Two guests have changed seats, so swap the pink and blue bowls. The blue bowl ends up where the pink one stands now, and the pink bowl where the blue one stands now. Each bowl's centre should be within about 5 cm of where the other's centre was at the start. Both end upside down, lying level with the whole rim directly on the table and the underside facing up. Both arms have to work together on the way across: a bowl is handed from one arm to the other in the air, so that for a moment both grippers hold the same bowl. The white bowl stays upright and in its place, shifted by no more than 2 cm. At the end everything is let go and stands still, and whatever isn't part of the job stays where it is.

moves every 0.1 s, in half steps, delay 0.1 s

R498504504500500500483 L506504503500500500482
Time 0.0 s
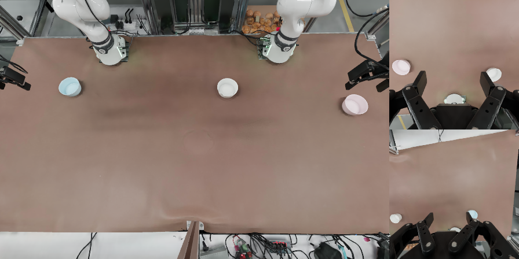C571 R347643338504600505400503507087e360589451 L621635327496600497400496506087e626590446

R493510507500500500483 L513510506500500500482
R481524522500500498484 L535528514500500502484
R470538535 L558542521
R465540542496498498500 L563546526
R461542552495498495500 L568548537500502504500
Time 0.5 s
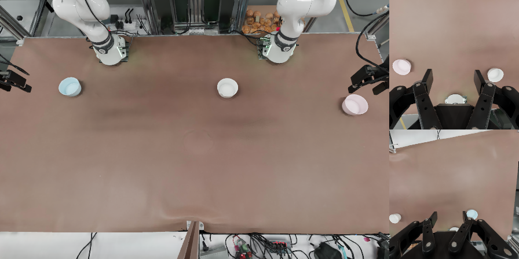C571 R345647339504600507400504507070e359589452 L626639327496600498400496505070e626590447

R462540562495498495500 L567548543
R464540566495498495500 L565548544497502506500
R466542566495498495500 L565550544497502508500
R466546566495498495500 L565552546497502508500
R466546564494498497500 L561552544497502508500
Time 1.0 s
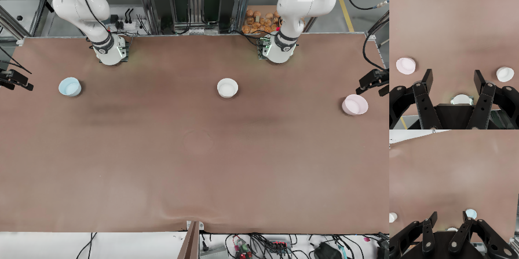C571 R337656347507600506400506507070e359588459 L640649332495600499400495505070e628589451

R464546564494498497500 L559552542497502508500
R464546562494496497500 L559552542497502510500
R464546562494496497500 L558550539497502510500
R462546562494496497500 L560552540497502510500
R462546562494498497500 L558552539495500507500
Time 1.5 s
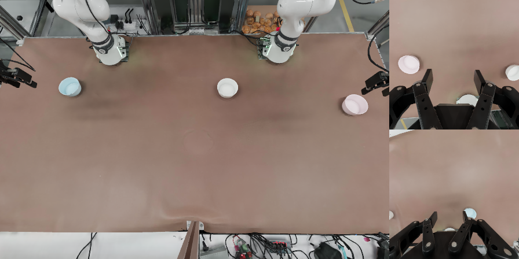C571 R330666356510599506401509507070e358588466 L654660338493600500400493505070e630589454

R462544562494498499500 L556550537495500507500
R462544562494498499500 L556550537495502507500
R462544562494496499500 L556550537495502509500
R462544562494496499500 L556548535495502509500
R462546562494496499500 L556550533495502509500
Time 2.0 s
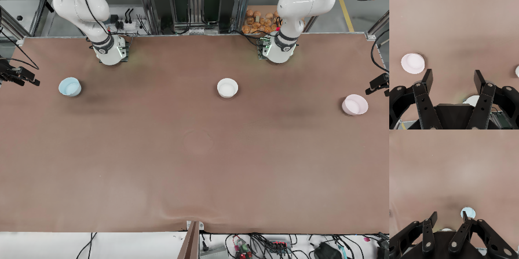C571 R323677364513599505401513507070e358588471 L668671344490600501401490504070e632589455

R462546562494496499500 L559552531497500508500
R464544560494496501500 L557554527497500508500
R464544560494498501500 L560558523497500508500
R464544560494498499500 L562560522497502508500
R465544558494496499500 L562560520497502508500
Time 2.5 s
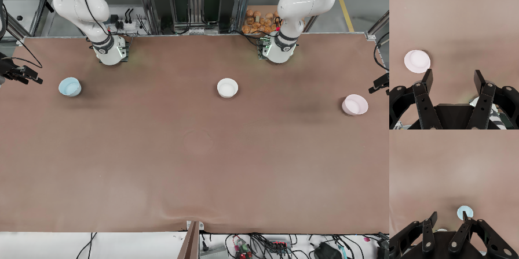C571 R316687373515599504401515507070e357589474 L680681350488599500401488504070e634589454

R465544558494496499500 L564560520497502508500
R465546558494496499500 L564560520497500506500
R467544556494496499500 L562560520497500506500
R467546556494496499500 L562560520497500506500
R465546554 L562562520497500508500
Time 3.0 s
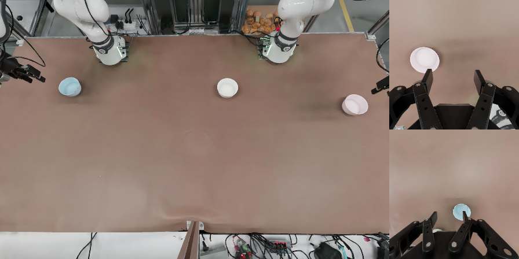C571 R308699383518598502402518506070e356589476 L695694356485599501401485504070e637591448

R465548552 L562560520497502508500
R465550552496498500500 L564562520497502506500
R466552550 L566562518
R464554550 L567560514497500506500
R462560550500496500500 L567560514497500506500
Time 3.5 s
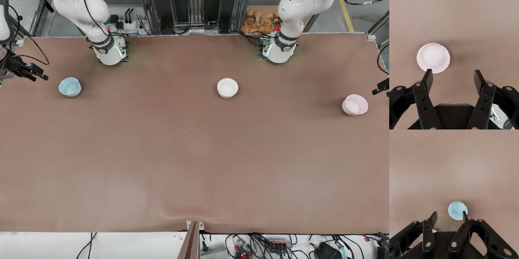C571 R303707391520598500402520506070e355589476 L705705361482598501402482504070e641593442

R460564547 L571562513499500506500
R460566547500496500500 L571560511
R460568545 L571564511
R462568546500498498500 L571566509498500504500
R467568542 L569566511497500506500
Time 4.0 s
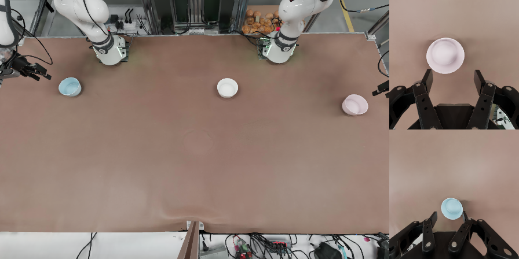C571 R297719400521598499402521505070e352589472 L718718367480598502402480503070e648598433

R471568537 L565568510
R476566531499498496500 L560564507
R481560526 L550558504
R483552520 L540548499
R488538515 L529532494
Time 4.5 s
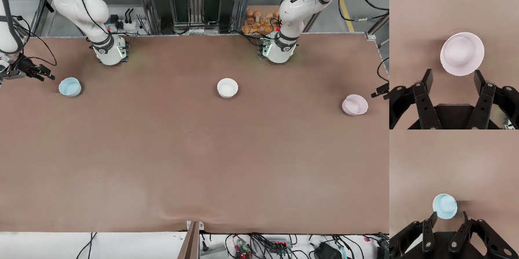C571 R293730406522598499403522504070e349589465 L727730371478598502402478503070e654603426

R493532509 L523526491
R495526505 L517520490
R498524504 L515520490
R498524504 L513518492
R498522504 L513518492
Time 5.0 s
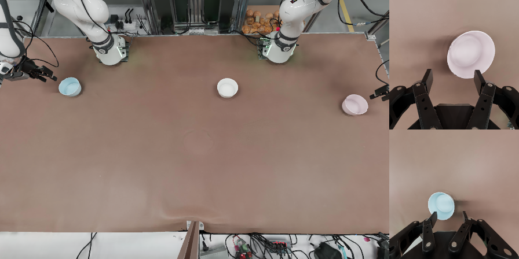C571 R291735408522597500403522504070e347589459 L730735372478598503402478503070e656606422

R498520504 L511516491
R500520502 L511516489
R500520502 L509516489
R502516500 L507512489
R502512500 L507506489
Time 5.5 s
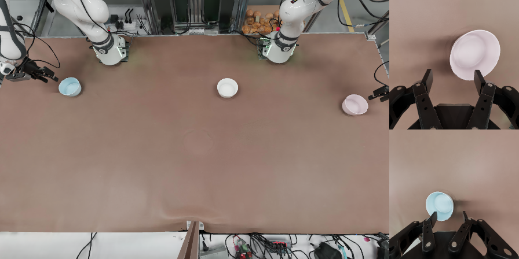C571 R291737408522597500403522504070e346590457 L731738372478598503402478503070e657608421

R500508498 L507502489
R500506496 L506500487
R500506496 L506498487
R502504498 L505500489
R502504500 L505500491
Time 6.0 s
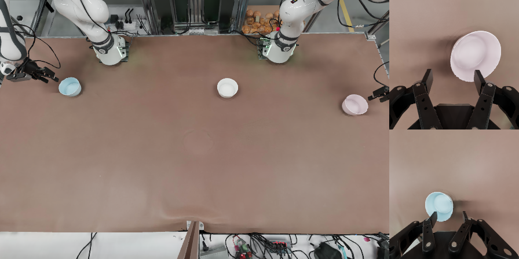C571 R291738408523597499403523504070e346590456 L731739372478598502402478503070e658608421

L505500495
hold
hold
hold
hold
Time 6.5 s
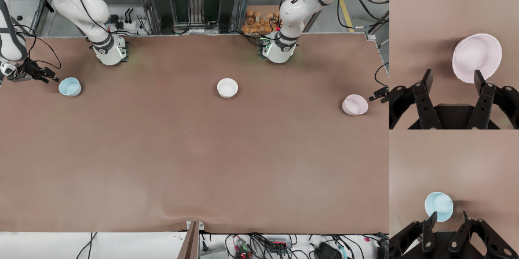C571 R291739408523597499403523503070e346590455 L732739371478598501403478504070e659609421

hold
R502506498 L496506501
R502514498 L494514501
R506536497 L490536501
R508552499 L486552500
R510560501 L484560502
R508556501506498501500 L485554506
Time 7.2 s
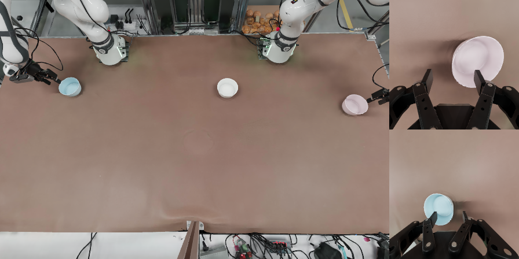C571 R293744408523597497403523504070e345591450 L731744370477597501403477504070e659611419

R506548499506498501500 L485544508
R504538497 L487532508
R503528494 L487524508
R501522492 L487518506
R499516492 L489516509
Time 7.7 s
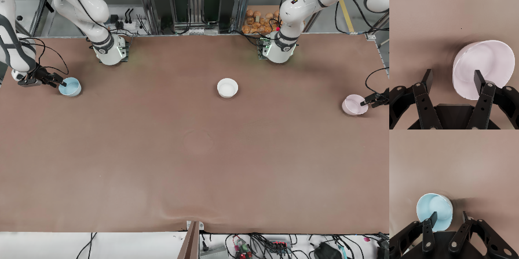C571 R294751408522597499403522504070e344594441 L729752370477597501403477504070e661614416

R499514492 L489516509
R499514492 L489518509
R497512492 L489514509
R497510492 L491512509
R495508493 L491506507
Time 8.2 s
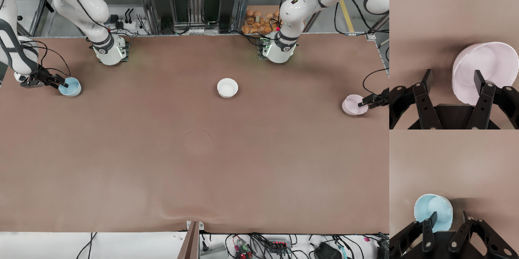C571 R295754408522597499403522504070e343595438 L729754370477597501403477504070e661615415

R495504493 L493504507
R495502493500500500460 L493502507500500500460
R495502491500500500460 L493500507500500500460
R495500491500500500460 L493500507500500500460
R497500494500500498460 L493500507500500500460
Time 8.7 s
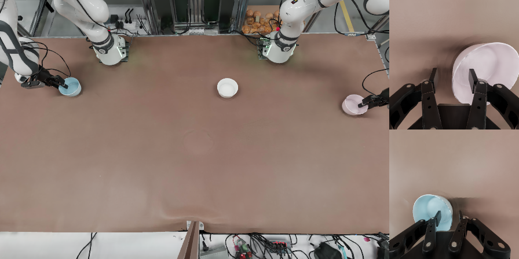C571 R295754408522598499402522503043e343595437 L728755370477597501403477504046e662615415

R496500498500502498465 L493500507500500500461
R498500502500502498474 L493500507500500500473
R500500502500502498490 L495498505500500500487
L496496503500500500495
R504500500 L496496503500500500495
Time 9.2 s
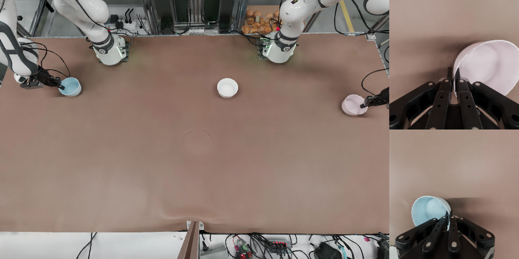C571 R294755407522598499402522504005e343595436 L728755370477597501403477503005e662615415

R504500499 L496496503500500500495
L496496503
L496496501
L498496500
L500496498
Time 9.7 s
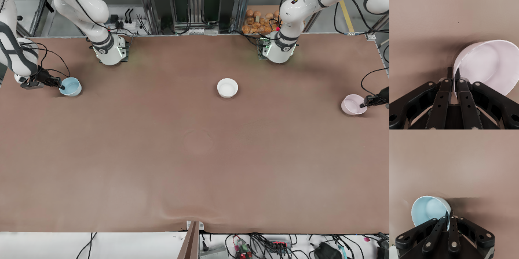C571 R295755407523597499403523504004e342595436 L727755371477597501403477503005e661615415

L502496498
L502496498
hold
hold
hold
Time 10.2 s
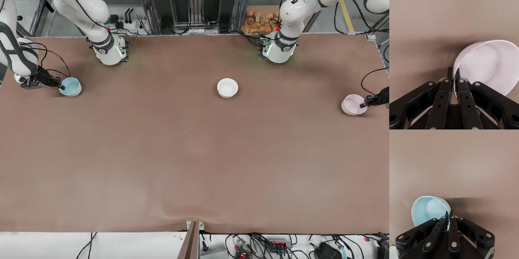C571 R295755407523597499403523504004e343595437 L727755370477597501403477503005e661613416

hold
R504492497 L500492500
R509486495 L498484502
R529472479 L482460500
R551458466 L466438502
R557452461 L457434505
R575450451 L437434506503500504495
R587452452 L422442509503498506495
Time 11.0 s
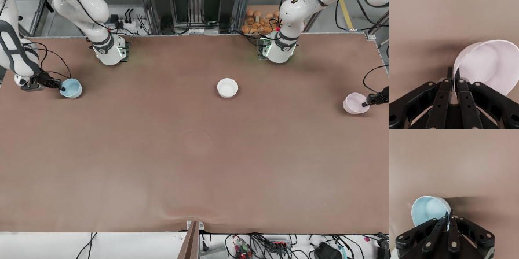C571 R298752403523597501403523504004e345594438 L724748369477597500403477505005e658610419

R594458455 L414448510505498507495
R598462454 L406458511505496509495
R598466454 L402464510507496511495
R594470453 L402468510507496511495
R590474455 L402472508507496511495
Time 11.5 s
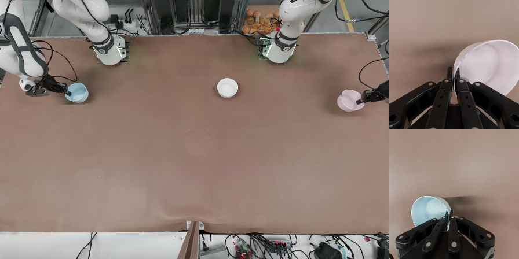C571 R315748391524597501403524504004e349592443 L707739369471596500405471506005e651602427

R588476452 L402476508507498511495
R586478454496500503496 L403478506505498511495
R588480452494502503496 L401480504504496513495
R589482450494502503496 L399480504504496513495
R589482450494502503496 L401480502504496513495
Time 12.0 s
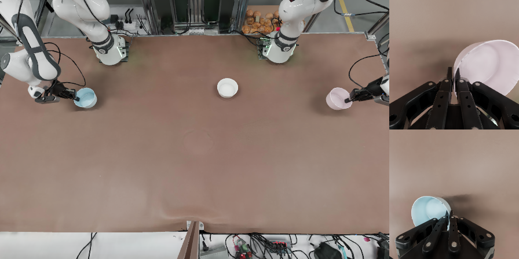C571 R328747382523597502403523503004e353591443 L691736369465594501407465506005e646598432

R587484448494504501496 L400480498502494512495
R585486446494504501496 L396482495502494514495
R580488443494504501496 L396482493500492514495
R578494443496504503496 L396484493500492514495
R576500441 L396484493502492514495
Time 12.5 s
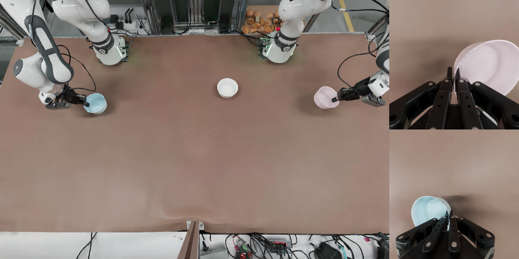C571 R346745372524597500403524503004e358592441 L671734370457590503410457507005e641594437

R574508443 L398484493502492514495
R567520446 L396484493502492514495
R559530447 L396484493502494516495
R553536450 L398484493502494516495
R535536462 L398484491502492514495
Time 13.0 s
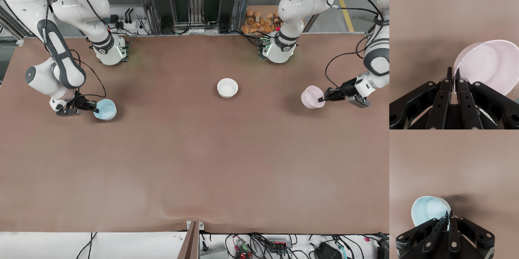C571 R359747363524597500403524503004e361593436 L655733369451587503413451506005e638593440

R520536472 L396484491502492514495
R506532481 L396484491502492514495
R500522486498502504540 L396486491502492514495
R497512490498500504540 L396486491502492514495
R495506491496498503540 L400486492502494514495
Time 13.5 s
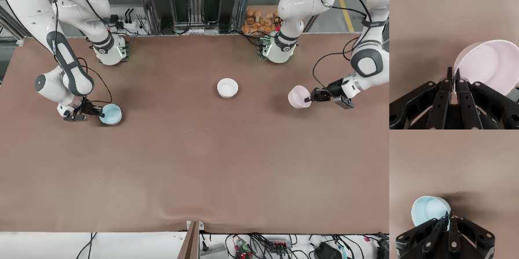C571 R364753360524597501403524505019e364596428 L634732369443582504418443506005e634592442

R493496491496498503526 L401488490502494514495
R493490493496498503513 L399488489502492514495
R493486495 L401488490502492514495
R486464496 L399488489502494512495
R482440498 L399488489502494512495
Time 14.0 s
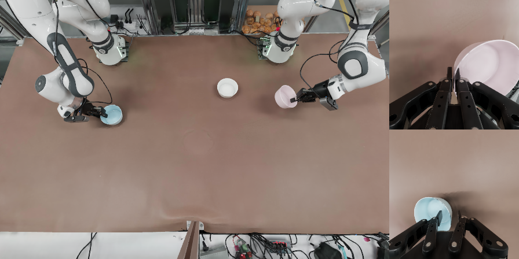C571 R363753359524597501403523504045e364596429 L616731369436576504424436506005e631591442

R480420502 L401488488501494512495
R489396505496500501540 L401490488501492512495
R501382510496502500540 L403490488501492512495
R508378513496502500540 L404492490502494512495
R522380521498502500527 L402492490502494512495
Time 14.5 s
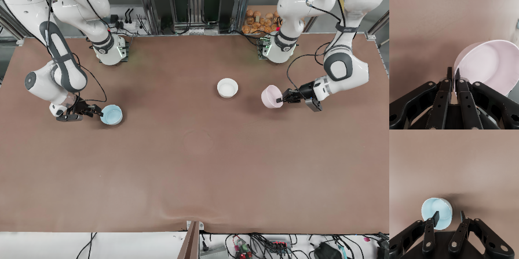C571 R361742356523597501403523504067e362593436 L599730368430571504429430505005e629591441

R531386526498500500514 L401494488501494512495
R537396529 L403498486501494512495
R549404528496500500500 L401500488501496512495
R561412528496500498500 L401504486502496512495
R565420528 L403506486502498512495
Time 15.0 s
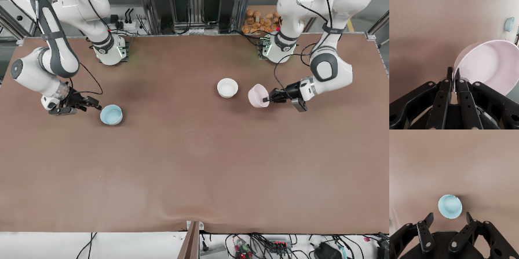C571 R369722356526596500404526504087e360589452 L579728368424565504435424504005e625591441

R571428529498500498500 L401510484502498512495
R575434527499502496500 L400510480500498514495
R575438527497502496500 L398510475500498514495
R580444524497502494500 L397510473500498514495
R586446523497502494500 L395510471502496514495
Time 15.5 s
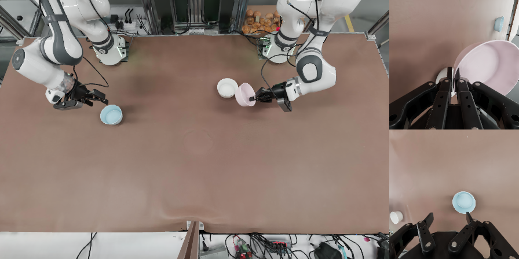C571 R382713358529596500404529503087e360588460 L564728369420560504440420504005e622592438

R590450521497502492500 L395510471502496514495
R592454521497504492500 L393510471502498514495
R594456520497504492500 L391510470502498514495
R591458517497504492500 L391510470502498514495
R593460514497504492500 L391510470502496514495
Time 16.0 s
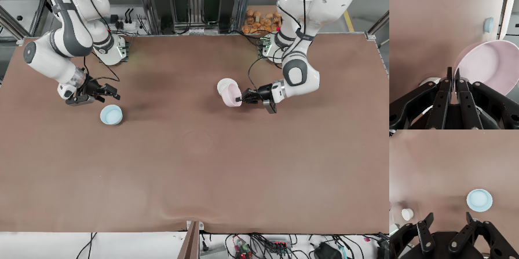C571 R399707360534594500406534502087e360588464 L546727369415553504447415503005e618595433

R593464512497504490500 L389512472502496514495
R591466511497504492500 L391512472502496514495
R590470509497504492500 L388512474502498514495
R592474505495506491500 L389512472502498514495
R590478503495506491500 L389512472502496514495
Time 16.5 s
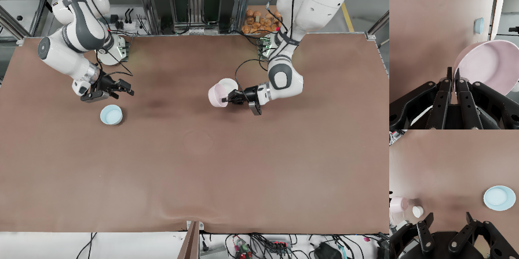C571 R419702363541591501409541502087e362588464 L526727368411545505455411503005e613598426

R593482501497506494500 L387514472502496514495
R593488499497504494500 L384514474502496514495
R593490495497504494500 L386514474502496514495
R595496494497504492500 L386514474502496514495
R595500494499506492500 L386514474502496514495
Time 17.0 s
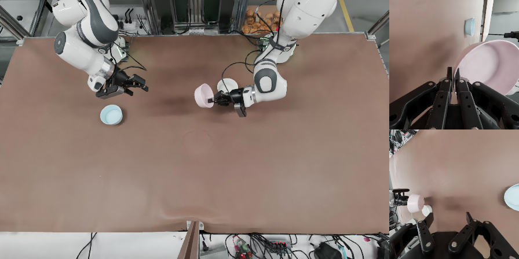C571 R437699365546589500411546502087e364588463 L508727368408538505462408503005e607603419

R594500491499506494500 L386514474502496512495
R588500491499506494500 L393516473501496508495
R578500489499504496500 L402516474501496506495
R566500490499504496500 L416516476501494504495
R552500488499506496500 L428514477501494504495
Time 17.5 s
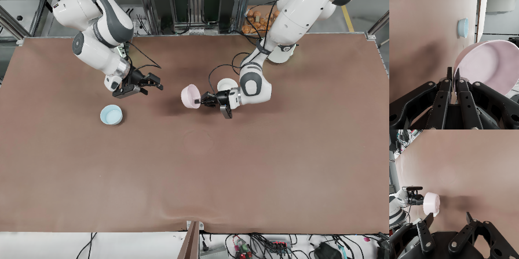C571 R453699366550586500414550502087e368588458 L492727367406534506466406503005e602608415

R542498489498506498500 L440514479501494504495
R533498490496506498500 L448512479501496504495
R525496491496506500500 L460512479504496502495
R521496491496506500500 L462514479504494502495
R521496491 L464514481504494502495
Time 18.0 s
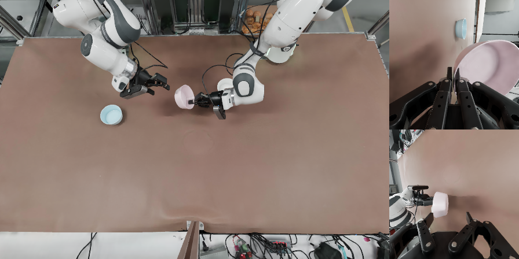C571 R459700366552586500414552502087e370589455 L486727366406534505467406504005e599611413

R523496491 L462512483504494502495
R525498491498506498500 L460512485504496502495
R523498491 L460512483504496502495
R515500490 L466512484504494502495
R509498489 L472514482504494502495
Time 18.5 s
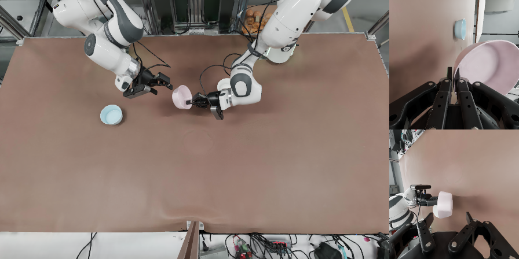C571 R462700366553585500415553502087e371589455 L483727366406533506467406504005e598612413

R507498489 L476514483506494503495
R505496491 L478514483504494502495
R505496491 L478512483504494502495
R505498493 L478512483504494502495
R502498496 L481512488
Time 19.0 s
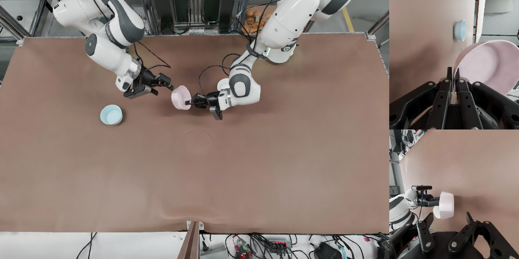C571 R463699365553585499415553503087e372589454 L482727365406533505467406503005e597612412

L487510492
L493506495
L499502496
L502498498
L504496499
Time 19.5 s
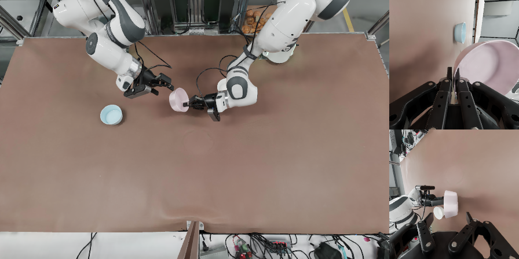C571 R463699365553585498415553504087e372589454 L480729364405532504468405501005e595615410

L506496501
L506496501
L504496502
L504496502
L503496504
L503496504
L503496504
R502506498 L503496504
R506512497 L503496504
R515526494 L503496504
R525538491 L503498504
R531544490 L503500504
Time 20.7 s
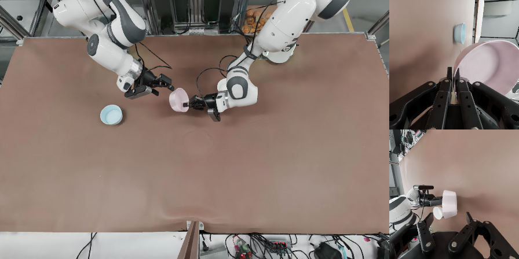C571 R464702365552585498415552504087e373590452 L480729363405532503468405502005e595615411

R533544490
R531538492
R525528493
R521520495497496496500
R519514494497496496500
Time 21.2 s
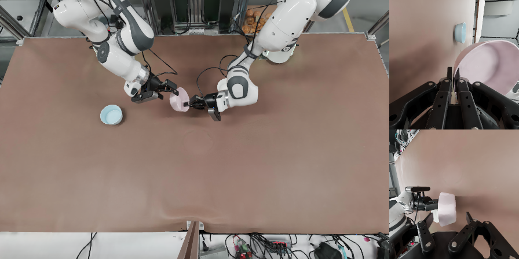C571 R468709364551586499414551505087e377591447 L480729364406533503467405502005e596614411

R519512496497496496500
R519512496
R518514498
R516510498
R512506498496498498460
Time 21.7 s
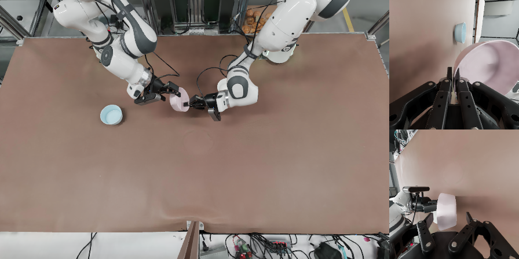C571 R470712363552586499415552505087e379592445 L480729364405533503468405502005e596614411

R508502497496498498460
R506498499497498496460
R506498499497498496460
R500502500496498498460
R498504502498498498460 L496496500
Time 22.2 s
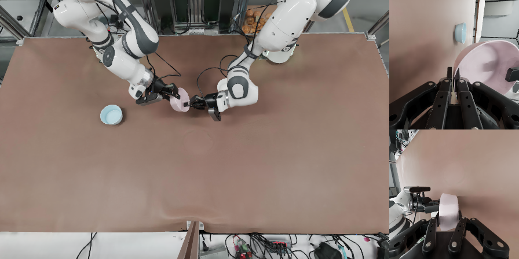C571 R471712363553585498415553504048e380593444 L481729364406533503467406501005e596614411

R498504502498498500460 L496496500
R496502501498498500460 L496496501
R496502501 L496496501
R496502501 L496496501
R496502501 L496496501
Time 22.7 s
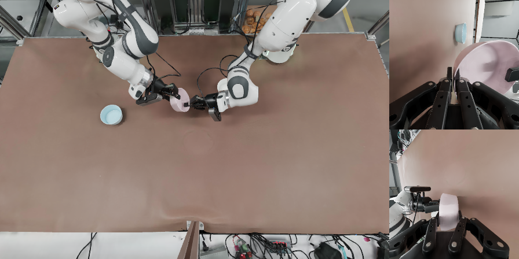C571 R471712363553585498415553503048e380593444 L481729364406533503467406501005e596614411

R496502501 L496496501
R496502501 L496496501
R496502501 L496496501
R496502501 L496496501
R496502501 L496496501
R498502502 L496496501
L496496501
L496496501
L496496501
L496496501
L496496501
L496496501
L496496501
L496496501
L496496501502502500531
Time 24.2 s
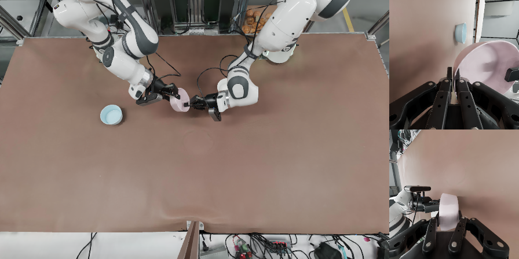C571 R471712363553585498415553502048e380593444 L481729364406533503467406501005e596614411

L496496500500502500531
L496496500500502500530
R502496498 L502504496500500498518
R504492497 L511510493500500496507
R506490497 L515514492
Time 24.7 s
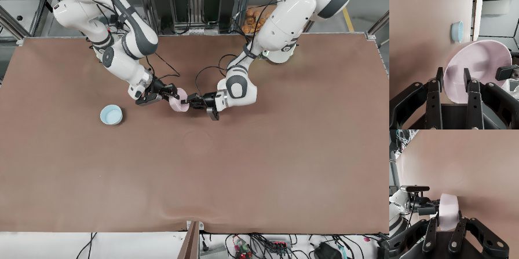C571 R470713363553585498415553502048e380593444 L478727365405531504469405501036e595614411

R506492497 L515514494
R506492497 L515514494
R506492499 L515516494
R506492499 L513514496
R504494499 L510514497
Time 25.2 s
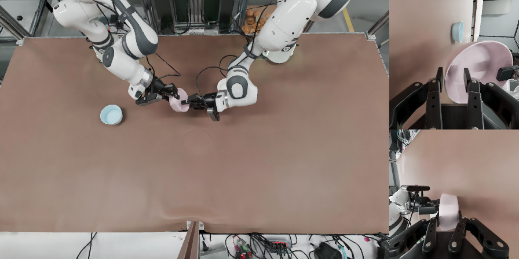C571 R470713363553585498415553502047e380593444 L479727364405531505469405501036e596614411

R502496500 L506510501
R494500503 L512506503
R483502504 L518502504
R454508510502502502490 L544488503500500500540
R426512515 L568474502500500500540
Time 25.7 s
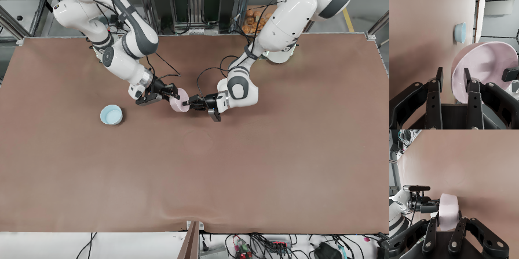C571 R471712362553585497415553502047e380593444 L481729363406533504467406501036e596614411

R413512517503500504490 L576466503500500500540
R400504526503500510490 L584450506499500490538
R393496533504500515490 L585442513500500482526
R388494539504498521490 L585436516499500474515
R386492542505502525490 L583430516498500466500
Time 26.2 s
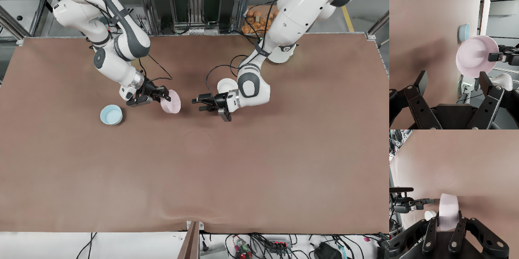C571 R456716363547588498412547506047e376591447 L496723361409541504459409501088e603606418

R386492544506502529490 L582428518497500457500
R385492546506504529490 L578426518496498453500
R386492544506504531490 L574426517496498451500
R384494544506504531490 L568426522496498451500
R384494544506504531490 L566426522496500453500
